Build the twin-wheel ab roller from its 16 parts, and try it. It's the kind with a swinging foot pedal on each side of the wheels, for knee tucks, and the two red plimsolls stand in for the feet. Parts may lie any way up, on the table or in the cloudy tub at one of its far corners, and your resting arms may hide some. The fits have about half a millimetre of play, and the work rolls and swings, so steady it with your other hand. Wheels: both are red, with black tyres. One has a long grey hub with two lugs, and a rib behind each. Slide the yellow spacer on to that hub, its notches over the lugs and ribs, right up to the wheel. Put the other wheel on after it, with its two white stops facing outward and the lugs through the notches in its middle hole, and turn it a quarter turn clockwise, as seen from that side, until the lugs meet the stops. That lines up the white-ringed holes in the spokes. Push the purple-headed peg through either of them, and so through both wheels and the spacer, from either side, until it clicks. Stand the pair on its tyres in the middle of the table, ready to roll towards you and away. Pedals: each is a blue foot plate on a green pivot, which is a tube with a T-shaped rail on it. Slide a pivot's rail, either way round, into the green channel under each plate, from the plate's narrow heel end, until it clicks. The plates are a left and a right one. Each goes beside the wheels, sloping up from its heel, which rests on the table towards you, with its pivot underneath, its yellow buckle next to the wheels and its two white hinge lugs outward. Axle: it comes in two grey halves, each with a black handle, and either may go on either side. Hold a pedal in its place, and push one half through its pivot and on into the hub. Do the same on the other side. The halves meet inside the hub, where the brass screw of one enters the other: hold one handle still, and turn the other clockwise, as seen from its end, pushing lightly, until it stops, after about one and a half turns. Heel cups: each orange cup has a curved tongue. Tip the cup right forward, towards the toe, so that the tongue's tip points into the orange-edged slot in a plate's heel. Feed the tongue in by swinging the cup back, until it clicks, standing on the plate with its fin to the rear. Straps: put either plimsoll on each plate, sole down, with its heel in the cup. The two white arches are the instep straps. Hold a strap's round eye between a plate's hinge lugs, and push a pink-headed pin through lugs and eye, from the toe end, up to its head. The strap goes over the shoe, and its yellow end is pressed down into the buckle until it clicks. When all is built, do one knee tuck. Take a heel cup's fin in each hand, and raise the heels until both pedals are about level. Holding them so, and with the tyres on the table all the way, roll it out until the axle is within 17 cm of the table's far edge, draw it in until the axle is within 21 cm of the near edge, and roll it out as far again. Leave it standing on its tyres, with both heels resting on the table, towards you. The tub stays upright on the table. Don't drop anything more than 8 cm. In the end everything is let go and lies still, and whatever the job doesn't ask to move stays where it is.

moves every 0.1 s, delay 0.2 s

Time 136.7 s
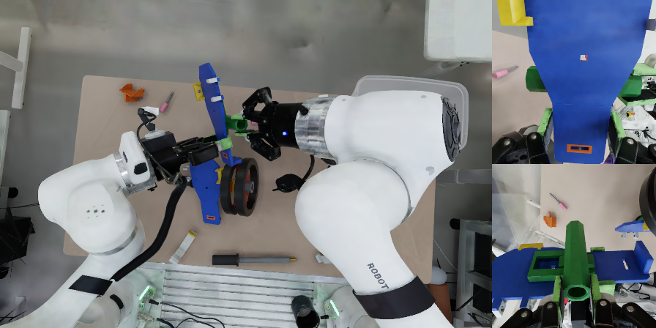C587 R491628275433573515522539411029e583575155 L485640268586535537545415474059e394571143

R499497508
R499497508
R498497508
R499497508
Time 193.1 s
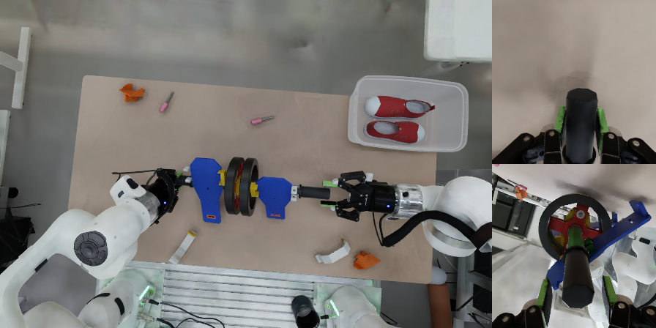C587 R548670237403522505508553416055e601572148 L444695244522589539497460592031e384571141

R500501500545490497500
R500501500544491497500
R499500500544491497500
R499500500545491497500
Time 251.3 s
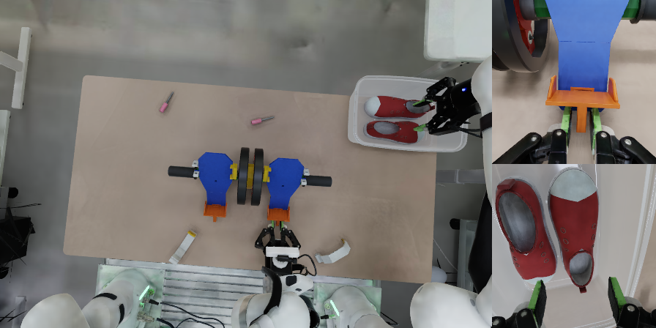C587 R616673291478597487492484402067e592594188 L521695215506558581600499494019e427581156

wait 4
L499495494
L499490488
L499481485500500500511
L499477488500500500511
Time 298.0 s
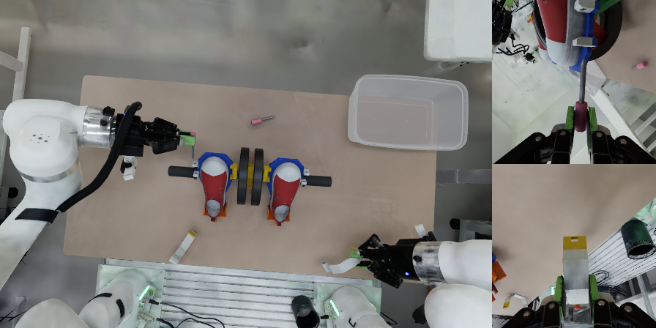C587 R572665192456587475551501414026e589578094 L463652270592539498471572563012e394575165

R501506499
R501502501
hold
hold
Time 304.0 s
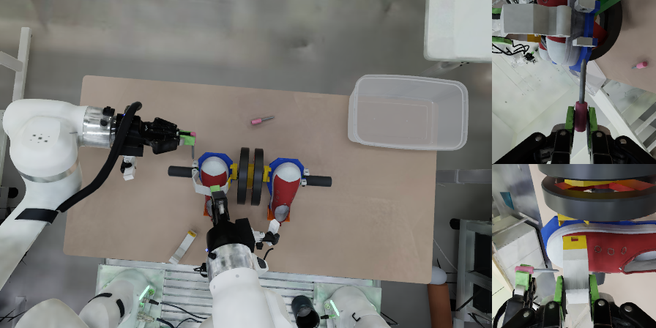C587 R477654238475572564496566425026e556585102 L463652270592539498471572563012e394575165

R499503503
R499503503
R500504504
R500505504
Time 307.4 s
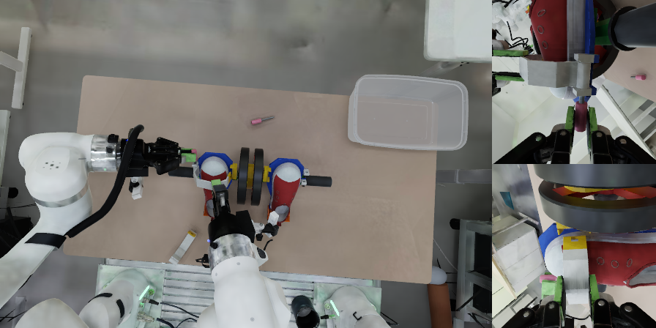C587 R477657241474572564497566425026e554584106 L463661260594534505470572562012e389573158

L500504495
L500502497
L500502498
L501502499
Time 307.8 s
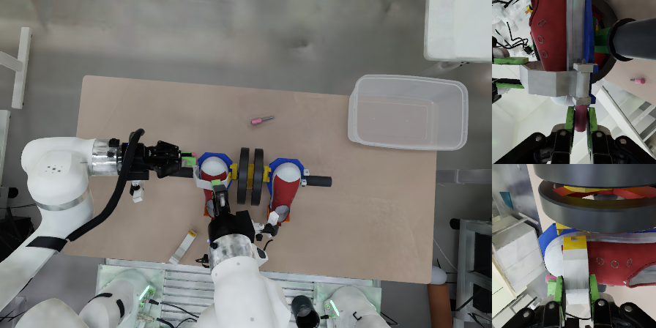C587 R477657241474572564497566425026e555583107 L462662258594534505470572563012e388573158

L501502499
L501502499
L501502499
L500502499
L500502499
L500502499
R502501502500496503490 L500502499
R504503503500494506490 L500502499
R505504504500492508490 L500502499
R504504503500493507490
R502502501500496504490
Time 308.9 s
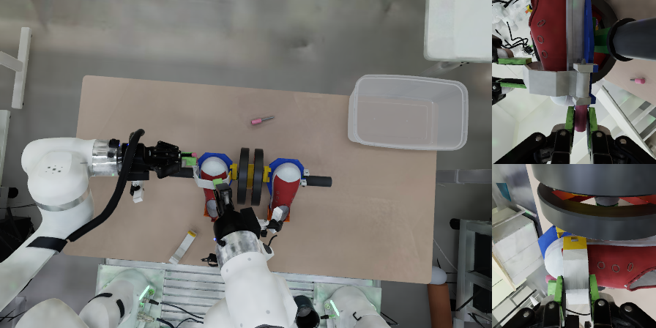C587 R479658242465570562498565424026e560579113 L462662258594534505470572563012e388573158

R501502501500497503490
R502502501501497504490
R502503502501496505490
R503504503500496504490
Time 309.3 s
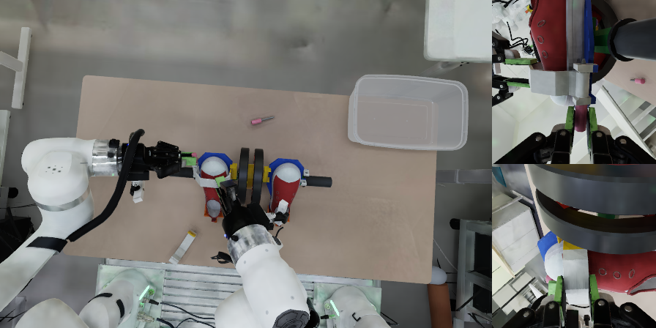C587 R479659243458568560498566425026e568574123 L462662258594534505470572563012e388573158

R502502502500497503490
R501501500500497503490
R501502500
R501502501
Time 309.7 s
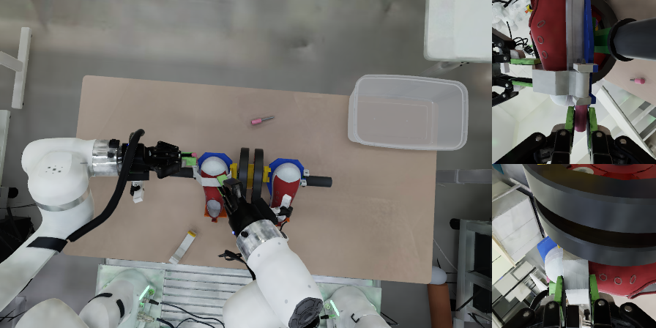C587 R480660244451565558498566425026e574572131 L462662258594534505470572563012e388573158

R501502500
hold
R501502500
R501502500
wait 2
R501502500500501500514 L501501499500500500514
R501502500500501500509 L501501499500500500509
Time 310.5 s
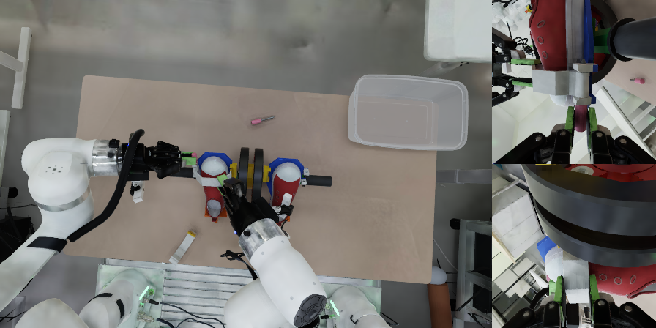C587 R480660244451565558498566425026e576572134 L462662258594534506470572563012e388573158

R501501500500500500509 L501501499500500500509
R499501498 L499498502
R498501498 L499497502
hold
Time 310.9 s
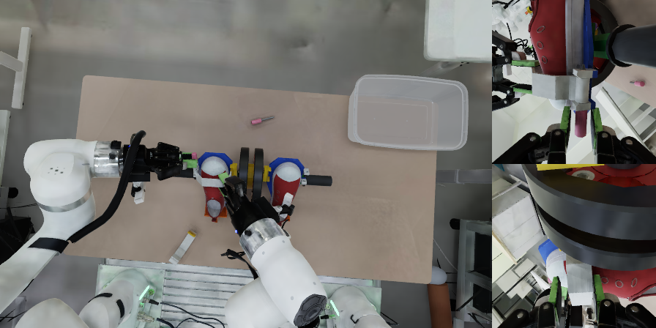C587 R481660244451565558498566425035e575572134 L463663258594534505470572563021e388573158

hold
hold
hold
hold
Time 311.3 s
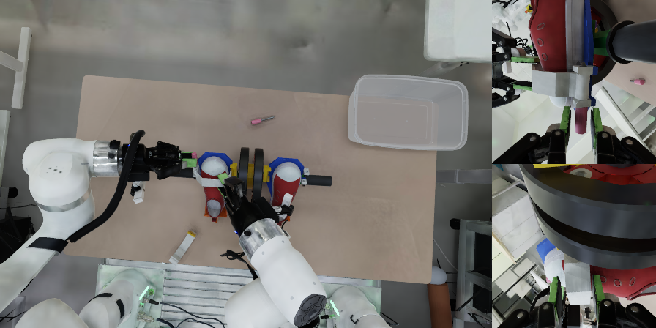C587 R481660244451565558498566425035e576572132 L463662258594534506470572563021e387573157

hold
R503495496 L493497500
R507489491 L487495501
R509483487500500500507 L481491499500501500521
R510481487500500500507 L482490499500501500521
R508489493500500499505 L489494499500500500518
R510483491 L485487499500500501509
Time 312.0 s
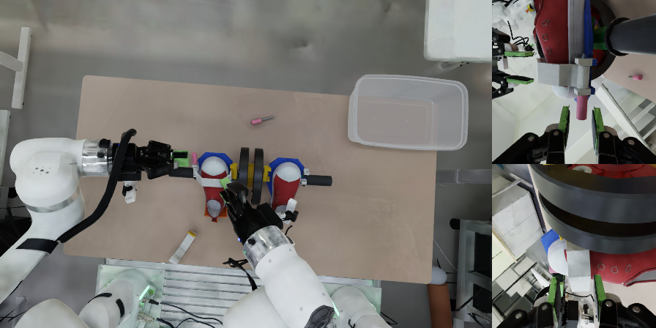C587 R483654240450564558497566425042e578571125 L456659258594533506471572563033e385572155

R512471487 L478478498
R509475488 L481480499
R504494494 L494495498
R502507503 L505507500
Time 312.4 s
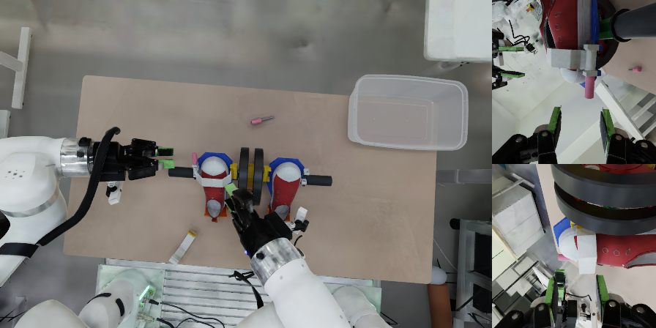C587 R487644235450565558498566425042e581572115 L448651257594533506470572563042e381572151

R501501503 L502503503
R500497500 L499499502
hold
hold
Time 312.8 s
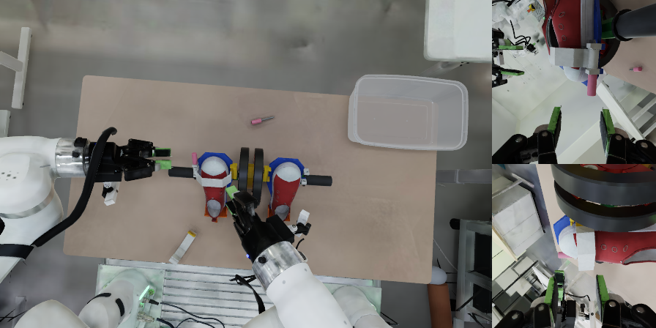C587 R487646236451565558498566425042e581572113 L449652257594534506470572563042e380572150

hold
hold
R495500498499498500500e502499503
R482500491496494500500e505497509
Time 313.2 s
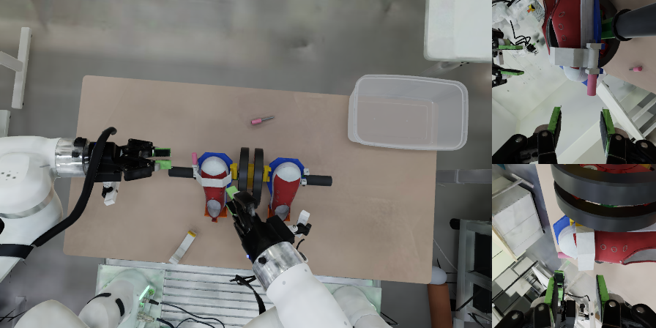C587 R487646236451565558498566425042e581572114 L449652257594534506470572563042e380572150

R465501482493488500500e508495519
R454502476490483498500e508495529
R449507470489479495500e505495536
R450512467488478492500e500498541
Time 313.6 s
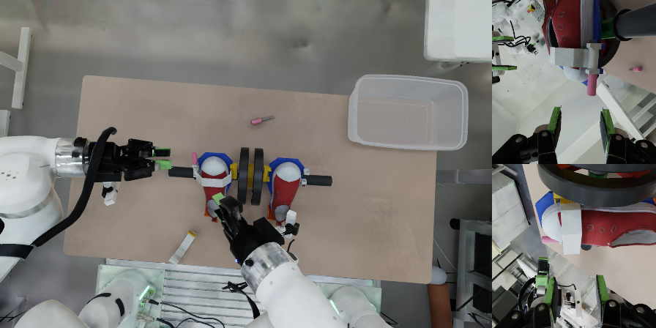C587 R475647228444571543512559420042e583571120 L450652257594534506470572563042e380572150

R454520464488478489500e493501543
R463528466489478485500e485505543
R473535470491478482500e477508539
R483541475494480479500e471512534
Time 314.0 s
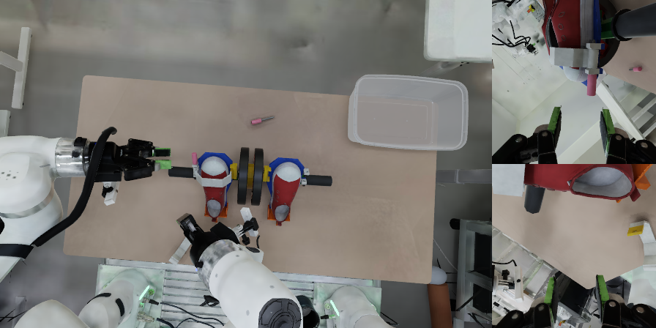C587 R456656212448585511548540422042e579572136 L449652257594534506470572563042e380572150

R492543481498482477500e466514526
R499542486500485477500e465516518
R504535492502488479500e466515510
R507527499503491482500e472514506
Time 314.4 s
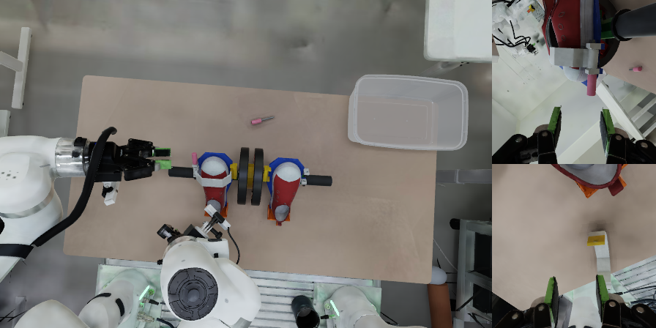C587 R453676202479598497577515438042e568577147 L449652257594534506470572563042e380572150

R506518501504493486500e478511502
R503510500502496491500e486507501
R501503500501499497500e495503500
hold
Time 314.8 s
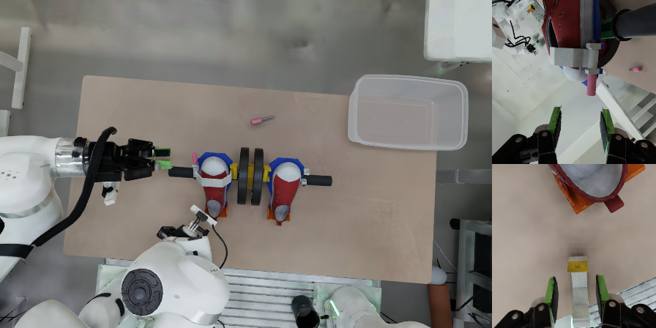C587 R456685201500600500585500447042e558581149 L449652257594534506470572563042e380572150

hold
hold
hold
hold
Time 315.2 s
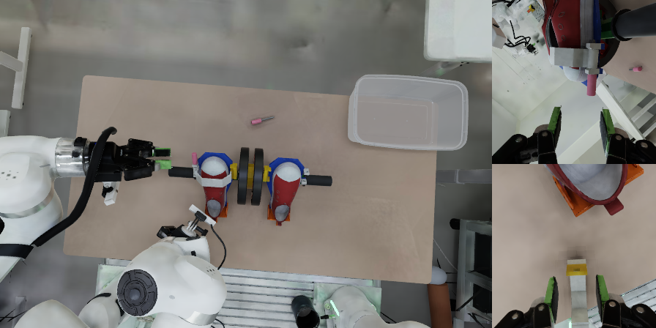C587 R456685202500600501585500447042e557582149 L449652257594534506470572563042e380572150

hold
R500509500
R500517499
R500520500
R499516500
R499511500
R499512500
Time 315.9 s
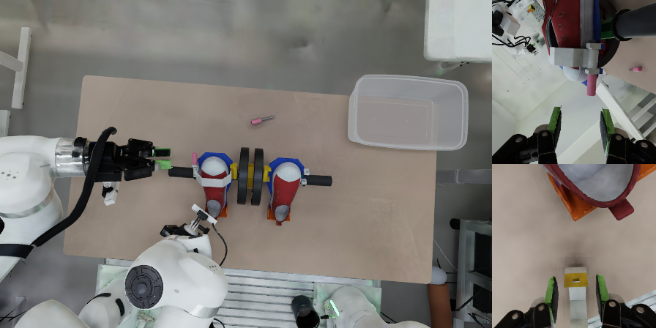C587 R456691201500600501585500447042e556583150 L449652257594534506470572563042e380572150

R499508501500501500460
R499503501500501500460
R500499500500500500462
R500499500500500500472
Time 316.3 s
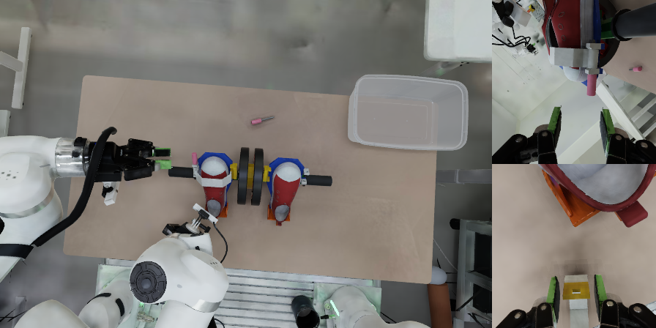C587 R456695201500600501585500447029e555583151 L449652257594534506470572563042e380572150

R501499500500500500474
R501499500500500500474
R501500500499500500474
hold
hold
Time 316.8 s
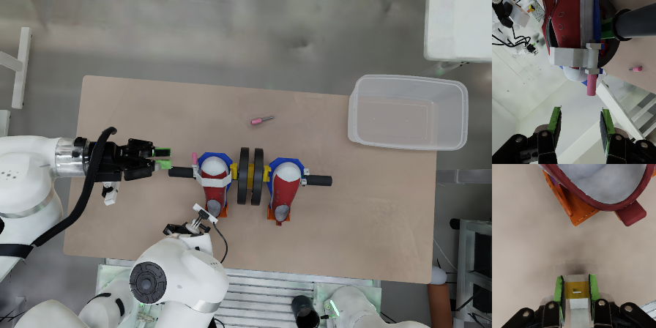C587 R456695201500600500585500447027e555583151 L449652257594534506470572563042e380572150

hold
hold
R499487500
R499474500
R501456499
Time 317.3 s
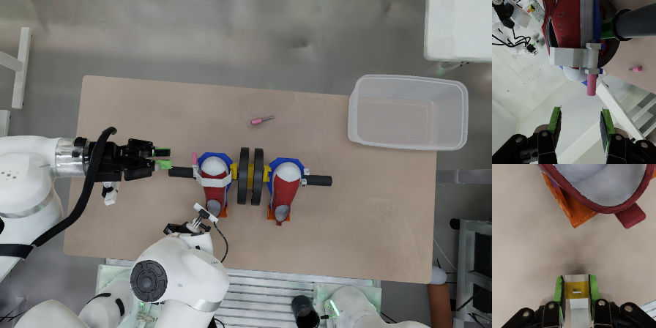C587 R456693202500600500585500447027e556582150 L449652257594534506470572563042e380572150

R502450498
R501470499
R500494499
R499508500
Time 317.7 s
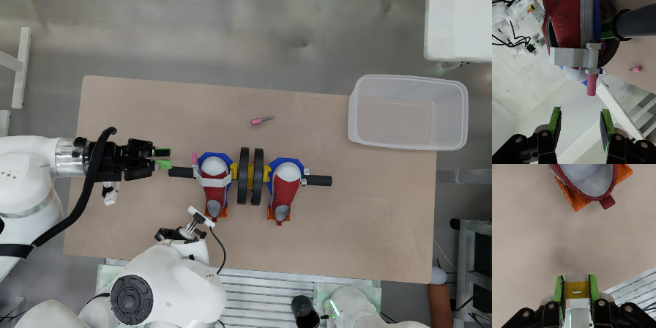C587 R456675201500600500585500447027e559580148 L449652257594534506470572563042e380572150

R499503501
R500497500
hold
R500502500
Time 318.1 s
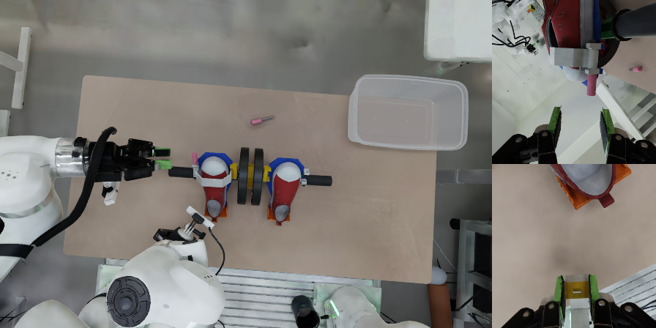C587 R456677201500600500585500447027e559580148 L449652257594534506470572563042e380572150

hold
hold
hold
R502492505504496504490 L500500500519507500500
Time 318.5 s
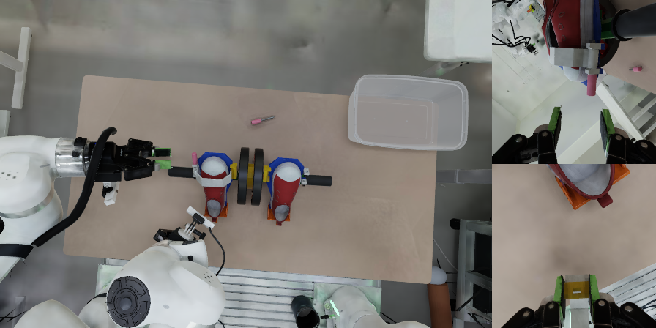C587 R456677201500600500585500447027e561579147 L449652257594534506470572563042e380572150

R504484511508492509490 L500500500539514501500
R509480512509491512490 L499501500543516502500
R510482511508491511490 L499501500543515502500
R507484512508491511490 L500501500544515502500
R506483512508491511490 L500501499544515501500
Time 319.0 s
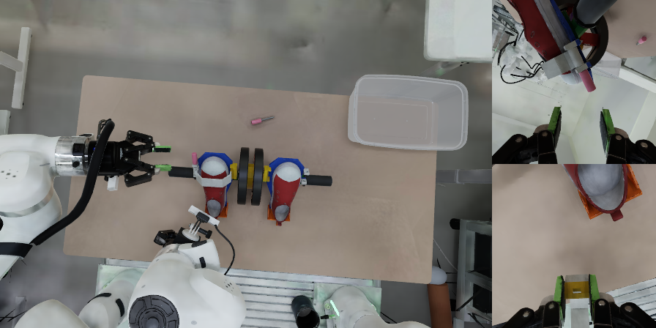C587 R457669207484598510589519459027e569575144 L449652258594534505488518598042e380572151

R507482511508491512490 L500500498543515501500
R507482511508491511490 L499500499543515502500
R506482511508491511490 L500501499544515502500
R506482511508491511490 L500500499544515502500
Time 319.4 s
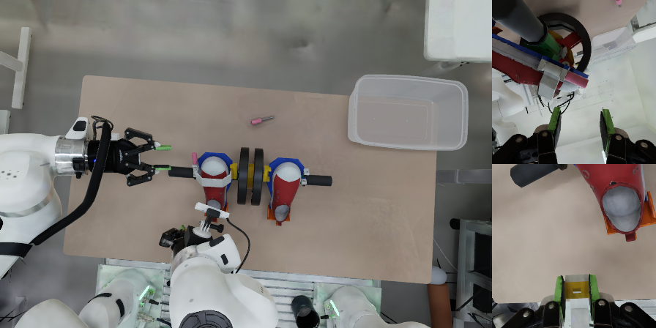C587 R459661212466592519589538475027e579572140 L449652258594534505512452587042e379572150

R506482511508491512490 L499501498544515501500
R507482510508491512490 L499500498544516501500
R506482510508491511490 L501492494530513498500
R506482510508491511490 L503485490516511495500
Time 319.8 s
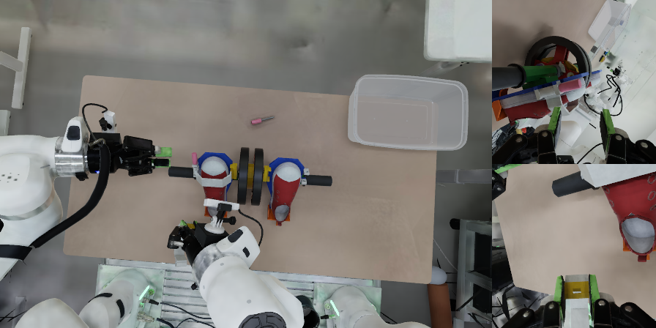C587 R461653217448582524583555493027e586570137 L449652257594533505530410531042e378572149

R505481510508491512490 L503479487513512493500
R505481510508491512490 L501482488513512493500
R505481510508490511490 L502483489514511494500
R504481510508490511490 L503483489514511494500
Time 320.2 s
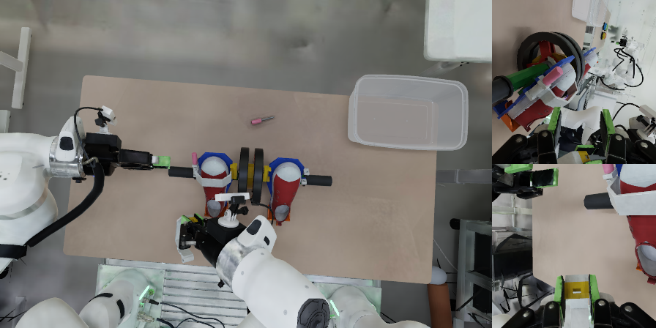C587 R464645222432569526573568511027e591570136 L451645252597525495525403505042e377573149

R504480511508490512490 L503482489513511494500
R504480510508491512490 L501483489513512494500
R504479511508490512490 L502484489514512494500
R504479511508490512490 L503483489514512494500
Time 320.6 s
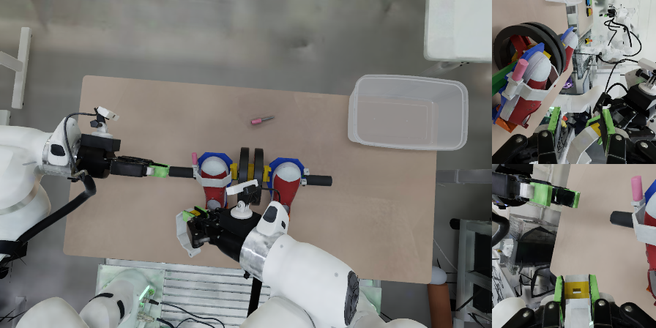C587 R466637227419554523558576529027e596570139 L452637248597519483515403480042e377573150

R505480511508490513490 L503483489513511494500
R505480511508491512490 L501483489513511494500
R504480510508491512490 L502483489514512494500
R504479511508491512490 L502483489514512495500
